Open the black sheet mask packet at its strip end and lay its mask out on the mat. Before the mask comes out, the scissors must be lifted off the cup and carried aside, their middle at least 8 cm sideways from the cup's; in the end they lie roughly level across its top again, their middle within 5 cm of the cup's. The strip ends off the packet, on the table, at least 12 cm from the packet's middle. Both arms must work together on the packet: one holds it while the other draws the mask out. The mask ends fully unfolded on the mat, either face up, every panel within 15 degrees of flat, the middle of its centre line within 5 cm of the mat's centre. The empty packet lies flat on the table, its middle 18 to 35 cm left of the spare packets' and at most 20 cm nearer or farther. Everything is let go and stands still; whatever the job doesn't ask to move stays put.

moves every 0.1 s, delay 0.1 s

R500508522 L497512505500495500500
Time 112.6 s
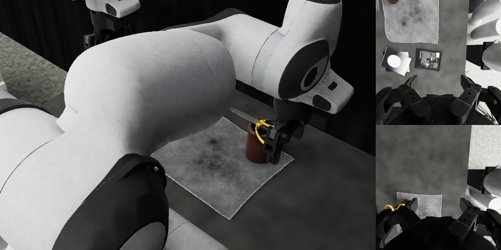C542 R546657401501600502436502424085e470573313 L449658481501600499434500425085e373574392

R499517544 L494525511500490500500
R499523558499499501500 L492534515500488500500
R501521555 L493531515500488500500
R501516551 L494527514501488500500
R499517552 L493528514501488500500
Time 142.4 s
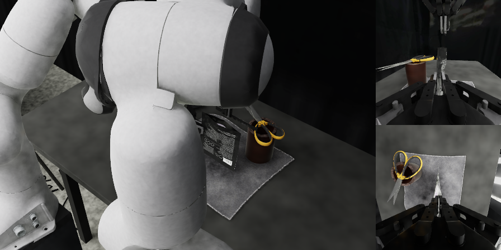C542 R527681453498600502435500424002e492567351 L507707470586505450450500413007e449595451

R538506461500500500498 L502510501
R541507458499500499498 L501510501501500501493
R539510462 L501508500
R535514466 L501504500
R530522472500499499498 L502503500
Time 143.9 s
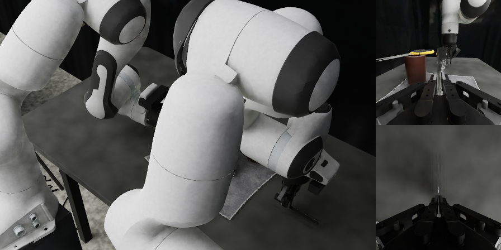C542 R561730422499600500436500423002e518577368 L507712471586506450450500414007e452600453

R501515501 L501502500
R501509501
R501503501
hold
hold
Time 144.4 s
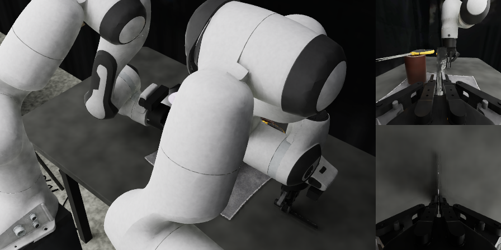C542 R562733422499600501436500423002e521579370 L507712471586506450450500414007e452600453

hold
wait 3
R500500500500500500516
R500500500500500500516
R500500500500500500513
hold
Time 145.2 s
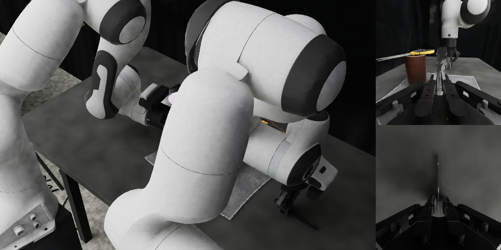C542 R562733422499600500436500423018e519578369 L507712471586506450450501414007e452600453

R500484500
R500468500
R494455503501500502500
R487455506503500504500
R481454511505500507500
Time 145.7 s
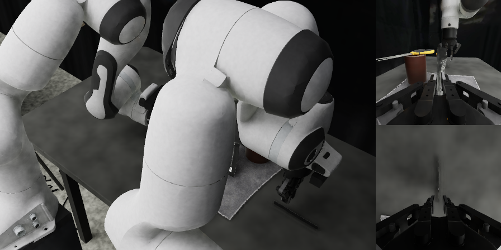C542 R560717424498600502436500424018e510572360 L507712471586506450450501414007e452600453

R477450513506500508500
R474450517507500509495
R474454519507500509495
R472466523507499509494
R471473527507499509500
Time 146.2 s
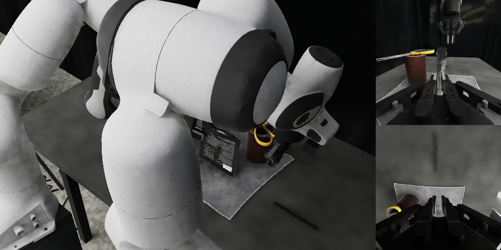C542 R547692433483598514435500424012e496567349 L507712471586506450450501414007e452600453

R468486533507500509494
R468492536508500509500
R467501540508500508493
R466505543508500508500
R469508539506500507500
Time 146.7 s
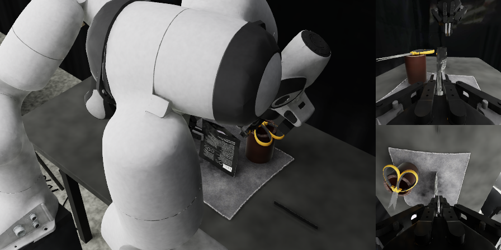C542 R529689451468591526436500423002e496567351 L507712471586506450450501414007e452600453

R474507532505500505500
R483506521503500502500
R485507516
R491506510
R494504508
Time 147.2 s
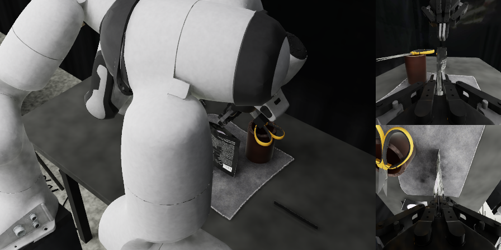C542 R519693462464589529436500423002e498569358 L507712471586506450450501413007e452600453

R498501504
R499500503
R500501502
hold
hold
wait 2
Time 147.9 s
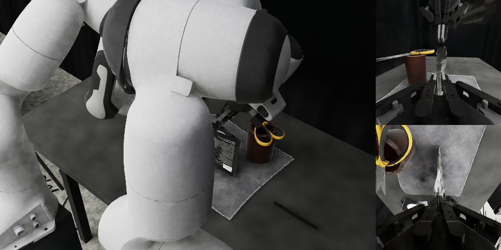C542 R518693463464588530436500423002e499569359 L507712471586506450450501413007e452600453

hold
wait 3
R500505501
R500510501500501501498
R500510501
R501507500
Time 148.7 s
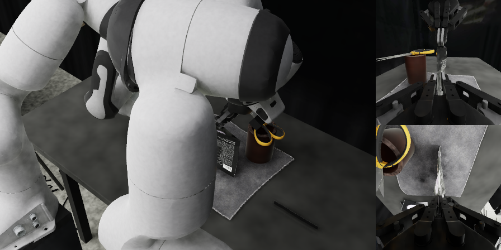C542 R518696463464588530435499424002e500570361 L507712471586506450450501413007e452600453

R500504500
R500506500
R500504500
hold
R500499500500500500514
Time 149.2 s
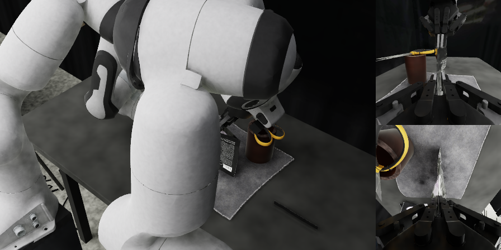C542 R518698463464588530435499424002e501570362 L507712471586506450450501413007e452600453

R499500499500500500510
R499500499499500500507
hold
R502502498
R503504497
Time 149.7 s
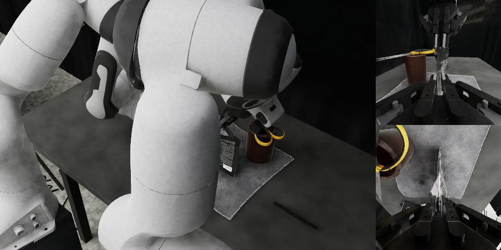C542 R518698463464588530435499424012e501570363 L507712471586506450450501413007e452600453

R505506496
R505507496
R505507497501500500495
R505507496501500500495
R503505497
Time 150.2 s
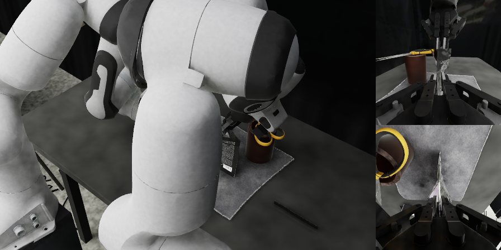C542 R520701461463588530435499424007e502571363 L507712471586506450450501413007e452600453

R503502500
R501501501500500499493
R501502501500500499493
R501502501500500499495
R502501501
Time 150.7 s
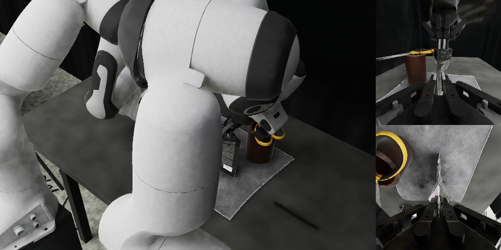C542 R520701461464588530435499424004e502570362 L507712471586507450450501413007e452600453

R502501501
R502501501
R502501501
R502501501
R502501501
R502501501
R502501501
R502501501
R501496501
R501490500
R502485500
R501483500 L498501500
R502484500 L498501500
R502484500 L498501500
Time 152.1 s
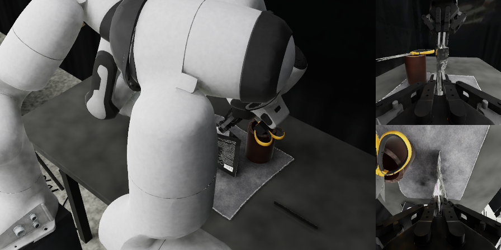C542 R521696461464588530435500424004e500569359 L507712471586506450450501414007e452600453

R502482500
R501481500
R501482500
R502482500
R503472499
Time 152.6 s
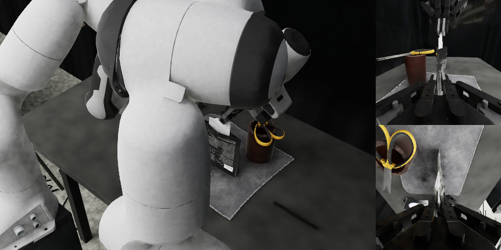C542 R521687461464588530435500424005e496568354 L507712471586506450450501414007e452600453

R503462499
R503455499
R502458498
R503461498
R501462497
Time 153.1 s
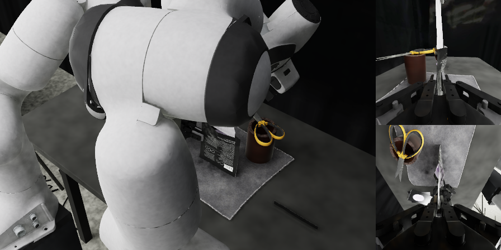C542 R522667461465588531435501424005e490566345 L507712471586507450450501414007e452600453

R507464490497500497496 L500496501
R512469482496500494496 L500492501
R515471478496501492496 L499488502
R514471478496501491496 L500485502
R514471478496500490496 L490479516
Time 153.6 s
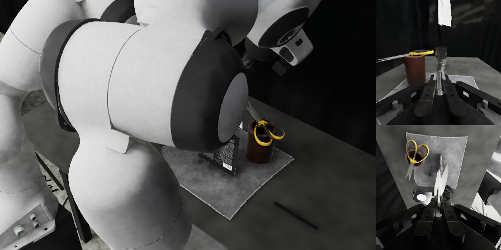C542 R529650454476593527435505424005e483566336 L506710471586507450449501414007e450598453

R515472478496500491496 L479474529
R516472478496501491496 L473472540
R515472478496501491496 L475475540498500500493
R514471478496501491496 L483486542493498505493
R515471478495501491496 L487492546488496509493
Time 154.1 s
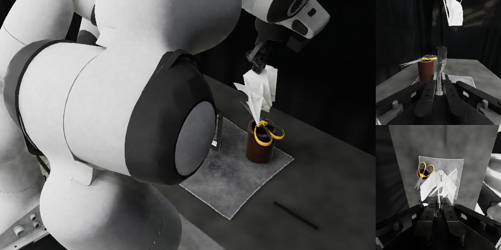C542 R537634443493597522436512425005e476568329 L494700489587509451451495413007e444595458

R513477482495501492496 L489497550487495510493
R510482486496501492496 L489498552487495510493
R507490488496500497496 L488498552487495510493
R507492488495500502496 L486497550487495510493
R509495490495500504496 L482499546488495510493
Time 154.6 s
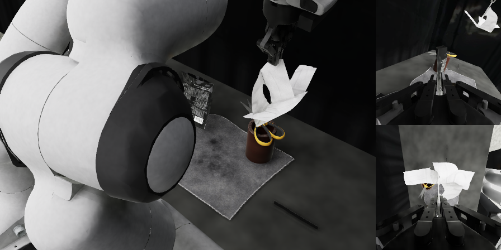C542 R542625436501599515436512424005e474568327 L486701516589517457465464413007e441601467

R510496492496500504496 L479499543488495510493
R505499492495500504496 L473501538486495511493
R504499492495500504496 L469501536485495512493
R505499494495500503496 L464502530485495512493
R506500494496500503496 L461502527485494512493
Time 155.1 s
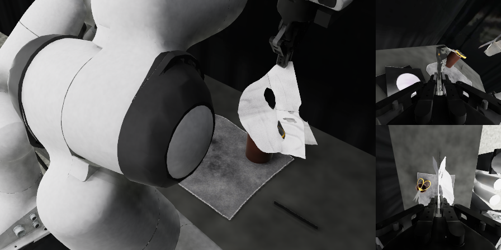C542 R546625433495600507435502424005e478567331 L468705536588529461489434426007e437608477

R503499496497500502496 L457504523485494512493
R501499497 L455504522485494512493
R499499498 L454504521485494512493
R499500498 L454504521485494513493
R499500498 L454504521484494513493
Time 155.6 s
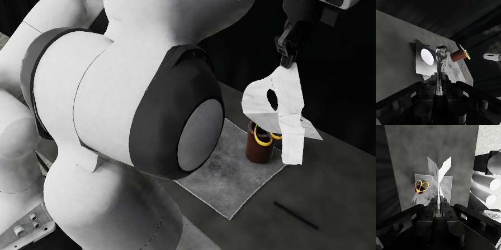C542 R547625432493600506435500424005e480567333 L442709547583540462517416448007e429615485

R499500498 L454504522484494512493
L453504522485494512493
L453504521485495512493
L463507518487496511493
L471511516489496508493
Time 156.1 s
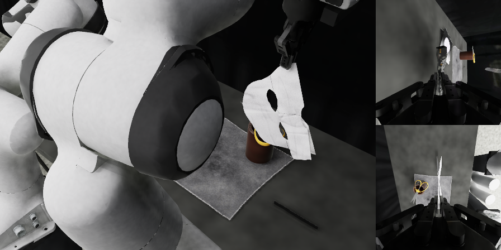C542 R547625432493600505435500424005e480567333 L420714556577548459540413472007e420624493

L487519509494498504493
L497522504
L503519502
L502513503
L501502504
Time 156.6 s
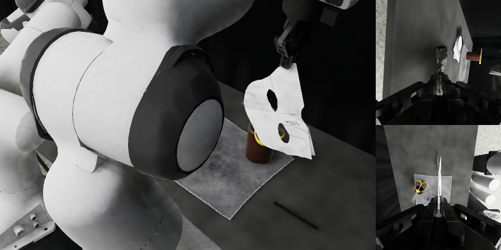C542 R547625432493600505435499424005e480567333 L416725557576549458544413478007e415633496

L501499504
L501499503
L501499503
L501499503
L501498502
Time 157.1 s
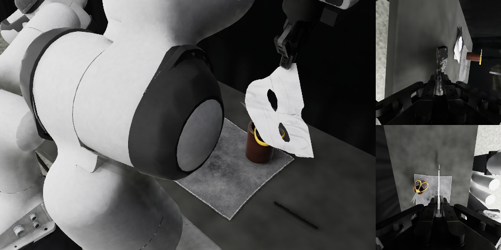C542 R547625432493600505435499424005e480567333 L416725558576549458544413477007e415633497

hold
hold
hold
L500504500501500502514
L500508500502500504505
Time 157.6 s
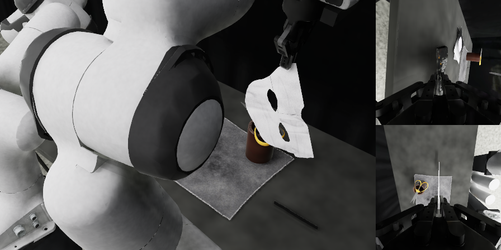C542 R547625432493600505435499424005e480567333 L416726559576551459545414477012e415633497

L499511501503500505516
L497509500503500505507
L487504505502500503509
L480499509
L482485508
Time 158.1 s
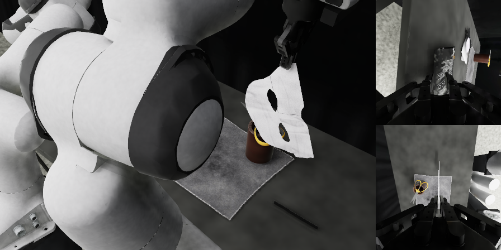C542 R547625432493600505435499424005e480567333 L412728561573556461550417474024e416632496

L489473505
L504461497500501500506
L512458492501501499506
L527470479504505490500
L539482471508509482500
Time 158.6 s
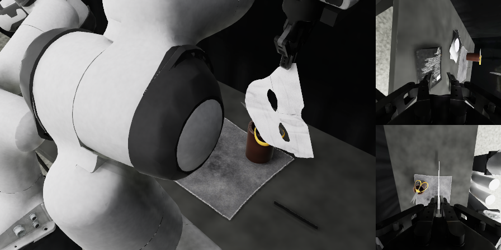C542 R547625432493600505435499424005e480567333 L417709557577549459538413467030e417624493

L547491466508510479500
L548488467509509480500
L548483466509509480500
L548485466508509480500
L548488466508510479500
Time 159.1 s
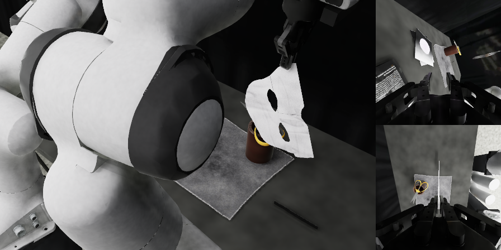C542 R547625432493600505435499424005e480567333 L441703541583527451499412452030e425617488

L549488467509510479500
L548486467508509480500
L547485466508509480500
L547486466509509480500
L548487467509509480500
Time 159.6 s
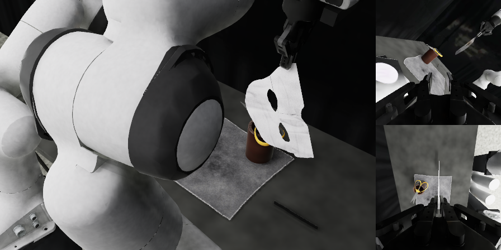C542 R547625432493600505435499424005e480567333 L467696524578503438457430443030e433614483

L547486466508510480500
L545486465508510480500
L543485465508509481500
L542483463507508483500
L541481461506507486500
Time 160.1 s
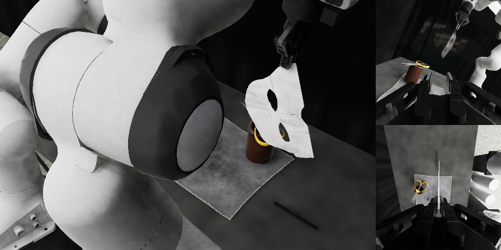C542 R547625432493600505435499424005e480567333 L492688505564487424426461445030e441612476

L539481460505505488500
L538481459505504489506
L537481457505505489506
L537481457505505489506
L537481458505505489500
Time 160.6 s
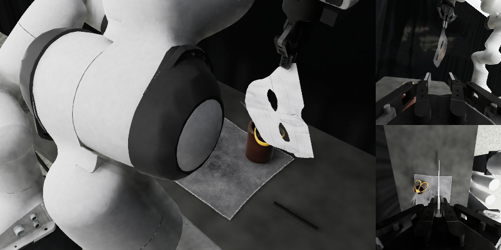C542 R547625432493600505435499424005e480567333 L513677482551481416414484451037e447605466

L531483463504504490500
L527485468504504491500
L518491479503502494500
L512494486502502497500
L504498494
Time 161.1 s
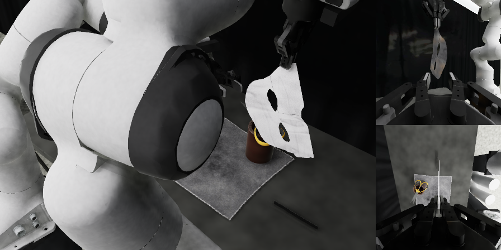C542 R547625432493600505435499424005e480567333 L526670468543480412410499457038e450602458

hold
hold
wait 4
L500500488495493496500
L501499478489486492500
L500502470486483491500
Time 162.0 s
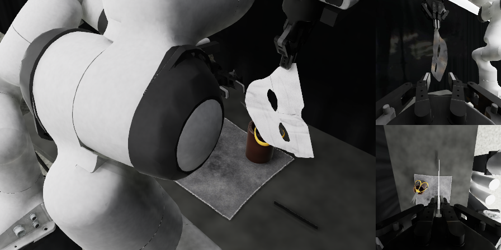C542 R547625432493600505435499424005e480567333 L526670461551468420416501446038e450600456

L502502472487483491500
L502498475488484490500
L501499475487484490500
L502499478488485491500
L504498483489485492500
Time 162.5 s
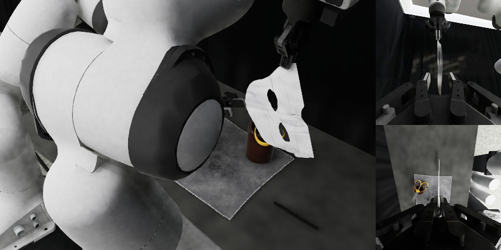C542 R547625432493600505435499424005e480567333 L527670449562445444433500425038e451599453

L506495488494492496500
L509492489498498499500
L512489493500500500495
L512488493500500500495
L511491493500499500494
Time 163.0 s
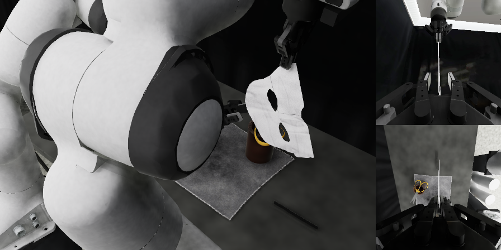C542 R547625432493600505435499424005e480567333 L531666442563440451438499421033e452598450

L511490494
L507494497
L503498499
L500501502499500500470
L501500502499500500470
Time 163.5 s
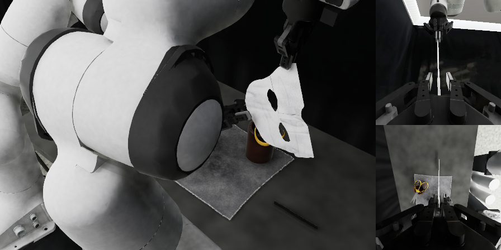C542 R547625432493600505435499424005e480567333 L534663440564440452439499421022e451596448

L501500502499500500473
L501500502499500500483
L501500501500500500492
L500500501500500500495
L500500501500500500495
